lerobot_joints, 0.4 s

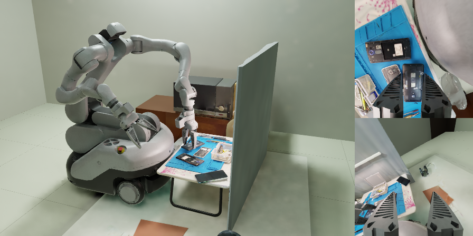R joints -101 13 27 -168 56 -68 -24, 336 -282 217, 76 -3 -65, -33 -88 -34, 119. L joints -38 24 124 -100 -23 44 -45, 444 86 40, 3 6 -100, -89 46 0, 70. Camera 968 -1615 867, -31 88 -34, 94 34 0
{"right_j1.pos": -100.6, "right_j2.pos": 12.6, "right_j3.pos": 27.0, "right_j4.pos": -168.4, "right_j5.pos": 55.6, "right_j6.pos": -67.6, "right_j7.pos": -24.3, "right_grip.pos": 99, "left_j1.pos": -38.3, "left_j2.pos": 24.4, "left_j3.pos": 124.2, "left_j4.pos": -100.4, "left_j5.pos": -22.8, "left_j6.pos": 43.7, "left_j7.pos": -45.0, "left_grip.pos": 59}

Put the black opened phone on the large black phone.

{"right_j1.pos": -100.6, "right_j2.pos": 12.6, "right_j3.pos": 27.0, "right_j4.pos": -168.4, "right_j5.pos": 55.6, "right_j6.pos": -67.6, "right_j7.pos": -24.3, "right_grip.pos": 99, "left_j1.pos": -40.5, "left_j2.pos": 17.5, "left_j3.pos": 127.6, "left_j4.pos": -96.5, "left_j5.pos": -14.9, "left_j6.pos": 29.7, "left_j7.pos": -49.1, "left_grip.pos": 50}
